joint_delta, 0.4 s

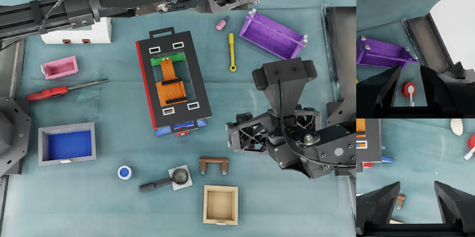R joints 18 -7 21 -29 81 101, 1 -149 209, 49 12 -87, 20 -98 -2, 43. L joints 19 21 -15 15 24 -67, 233 -127 272, 40 -76 -51, -41 -64 64, 24. Camera -155 2 783, 26 0 -97, 1 -100 0

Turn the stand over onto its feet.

R500500500500500500501 L514521520553533441502
